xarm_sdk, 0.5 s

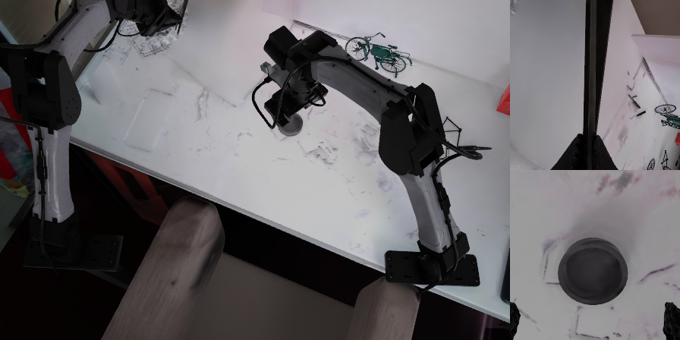R 351 -84 75, 8 7 -99, 67 -74 0, 93. L 560 211 144, 42 -59 -69, 24 -66 71, 7. Camera -191 -27 973, 39 3 -92, 5 -100 -1
right.set_servo_cartesian([351.2, -84.3, 74.9, 179.9, -5.8, 42.1])
right.set_gripper_position(844)
left.set_servo_cartesian([560.4, 211.1, 143.5, 134.2, -7.7, 27.6])
left.set_gripper_position(66)

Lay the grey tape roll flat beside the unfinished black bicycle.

right.set_servo_cartesian([349.8, -85.4, 16.1, 180.0, -3.4, 42.1])
right.set_gripper_position(850)
left.set_servo_cartesian([562.0, 209.5, 146.3, 133.7, -8.8, 29.6])
left.set_gripper_position(0)
